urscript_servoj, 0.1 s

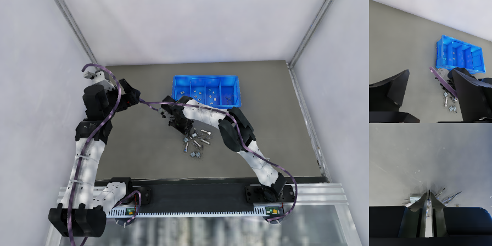R joints 50 138 115 -61 2 -3, 294 47 15, 8 8 -99, 80 -60 2, 6. L joints -2 56 59 -25 7 -23, 332 267 300, 92 -14 -37, 2 -92 39, 84. Camera -149 21 952, 47 3 -88, -1 -100 -4
servoj([0.8780, 2.4054, 2.0045, -1.0635, 0.0379, -0.0443]) # right
rq_move(237) # right
servoj([-0.0301, 0.9768, 1.0219, -0.4333, 0.1185, -0.3940]) # left
rq_move(0) # left

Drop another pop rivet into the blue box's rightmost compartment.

servoj([0.8750, 2.3892, 2.0003, -1.0631, 0.0252, -0.0435]) # right
rq_move(255) # right
